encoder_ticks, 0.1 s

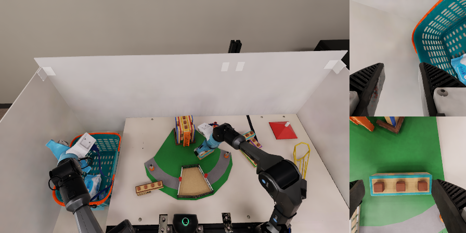R joints 25 107 -79 2 51 -5, 378 -90 65, 22 13 -97, 52 -85 0, 88. L joints 34 59 -60 0 43 72, 267 476 282, 64 46 -61, -29 -60 -75, 43. Camera -80 70 905, 63 0 -78, -2 -100 -1
2331,3271,1149,2068,2629,1986,88,2440,2722,1363,2047,2536,2862,43

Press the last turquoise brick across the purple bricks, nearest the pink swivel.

2329,3279,1172,2067,2600,1981,89,2440,2722,1363,2047,2536,2862,43
